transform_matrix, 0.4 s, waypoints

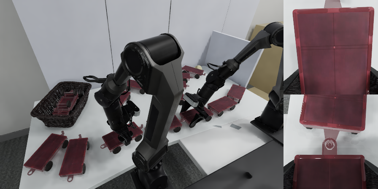R 180 12 34, 1 52 -85, 100 -1 0, 74. L 181 339 66, 2 -15 -99, -99 -17 0, 75. Camera -229 435 569, 74 -33 -58, -41 -91 0
right matrix: 0.011 1.000 0.006 0.180 0.854 -0.012 0.520 0.012 0.520 -0.001 -0.854 0.034; gripper: 0.074
left matrix: 0.168 -0.985 0.024 0.181 -0.974 -0.170 -0.152 0.339 0.154 0.002 -0.988 0.066; gripper: 0.075

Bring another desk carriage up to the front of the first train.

right matrix: 0.019 1.000 -0.003 0.180 0.858 -0.015 0.514 0.013 0.514 -0.013 -0.858 0.034; gripper: 0.062
left matrix: 0.170 -0.985 0.023 0.180 -0.973 -0.172 -0.153 0.339 0.154 0.004 -0.988 0.050; gripper: 0.062
